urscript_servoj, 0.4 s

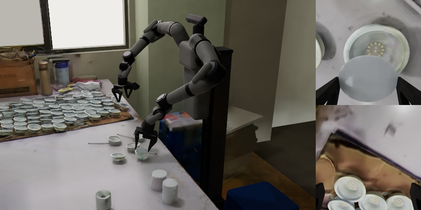R joints -60 82 -76 -119 -22 -7 -60, 329 -275 154, 0 0 -100, 79 61 0, 90. L joints -45 69 -78 -120 -23 35 -38, 375 226 68, 29 1 -96, -93 26 -28, 60. Camera 845 1693 849, -33 -88 -34, -94 35 0
servoj([-1.0437, 1.4373, -1.3315, -2.0786, -0.3913, -0.1150, -1.0494]) # right
rq_move(1) # right
servoj([-0.7893, 1.2070, -1.3686, -2.0972, -0.4023, 0.6023, -0.6559]) # left
rq_move(86) # left

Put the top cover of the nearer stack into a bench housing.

rq_move(0) # right
servoj([-0.7612, 1.1706, -1.3775, -2.0839, -0.4173, 0.6330, -0.6402]) # left
rq_move(89) # left
